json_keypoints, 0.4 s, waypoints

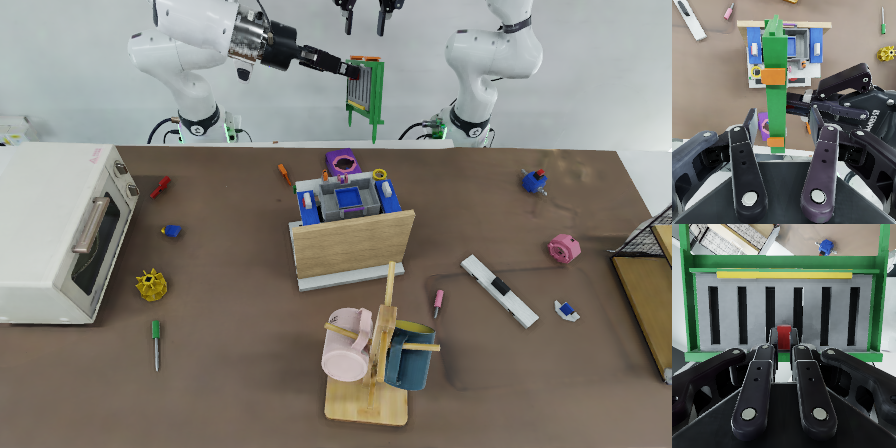R 347 14 415, 1 94 -34, -83 -18 -53, 12. L 334 33 490, 31 -7 -95, 15 -98 12, 53. Camera 1031 -35 884, -58 3 -81, 1 100 2
{"right": {"points": [346.3, -99.3, 455.9, 360.7, 16.5, 423.7, 333.8, 10.6, 406.7]}, "left": {"points": [297.4, 41.6, 603.5, 339.5, -2.8, 494.0, 328.8, 69.4, 485.3]}}

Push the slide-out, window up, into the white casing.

{"right": {"points": [346.3, -99.3, 455.9, 355.7, 15.4, 420.6, 338.7, 11.7, 409.8]}, "left": {"points": [310.3, 44.9, 559.8, 351.0, 0.5, 449.9, 340.9, 72.2, 441.3]}}
